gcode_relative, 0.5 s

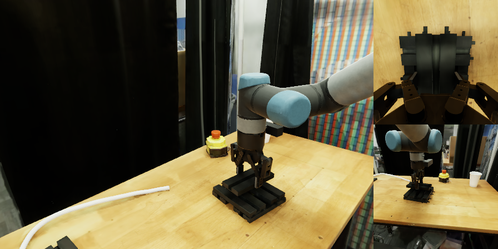R 510 11 74, 0 0 -100, -100 0 0, 60. Camera 89 487 477, 79 -50 -35, -55 -83 -5

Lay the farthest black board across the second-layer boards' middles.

G91 G1 X0.6 Y-0.5 Z-18.5 A0.0 B0.0 C0.0 S19.9
